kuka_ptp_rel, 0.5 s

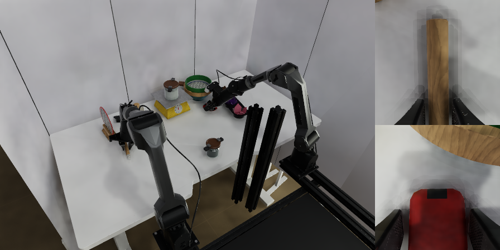R joints 11 118 -70 35 8 -41, 492 -185 13, 60 23 -77, 35 -94 -1, 51. L joints -5 116 -82 12 49 1, 439 297 15, 21 11 -97, -21 -96 -16, 20. Camera -393 497 848, 64 -40 -66, -53 -85 0

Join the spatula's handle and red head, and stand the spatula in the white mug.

R: PTP_REL {A1 -0.41, A2 -9.55, A3 4.30, A4 -14.62, A5 3.87, A6 16.15}
R: GRIP(36.6)
L: PTP_REL {A1 -2.21, A2 -7.39, A3 3.71, A4 0.58, A5 -0.82, A6 -3.72}
L: GRIP(9.5)
